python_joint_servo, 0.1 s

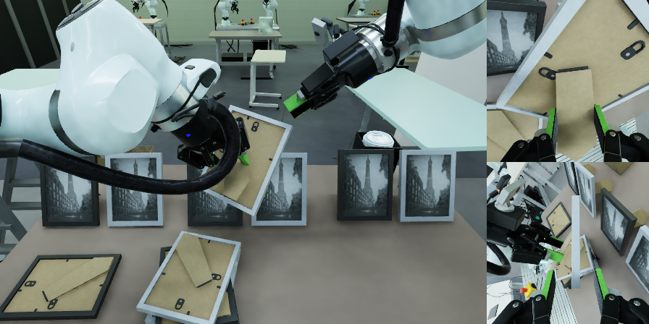R joints 13 -8 4 -114 58 108 -48, 468 -56 348, -9 80 -59, 73 -35 -59, 52. L joints -36 -27 -3 -144 -22 151 -21, 402 66 258, 33 -47 -82, -8 -88 47, 48. Camera -68 47 565, 84 0 -54, 0 -100 0
right.servo_j([0.221, -0.142, 0.075, -1.995, 1.006, 1.879, -0.830])
right.gripper.move(0.052)
left.servo_j([-0.631, -0.476, -0.050, -2.518, -0.379, 2.627, -0.359])
left.gripper.move(0.048)

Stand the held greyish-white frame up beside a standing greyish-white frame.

right.servo_j([0.225, -0.135, 0.091, -2.006, 1.016, 1.908, -0.821])
left.gripper.move(0.008)
